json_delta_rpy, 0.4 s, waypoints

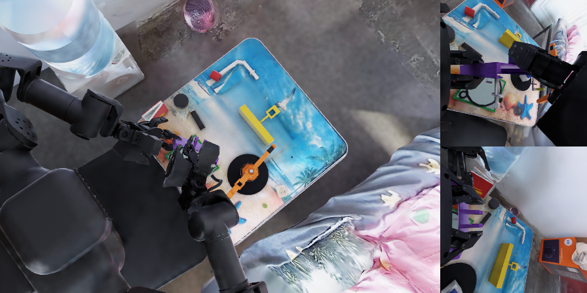R 365 16 210, 51 53 -67, 52 -82 -25, 51. L 309 77 148, 51 -52 -69, -84 -47 -27, 23. Camera 313 -153 1497, 7 9 -99, 78 -62 0

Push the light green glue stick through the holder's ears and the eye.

{"right": {"position": {"x": -23.2, "y": -46.0, "z": 37.6}, "rotation": {"roll": -1.1, "pitch": 1.0, "yaw": 0.1}, "grip": 0.50}, "left": {"position": {"x": -0.5, "y": -1.1, "z": 1.2}, "rotation": {"roll": -0.2, "pitch": -0.1, "yaw": 0.0}, "grip": 0.00}}
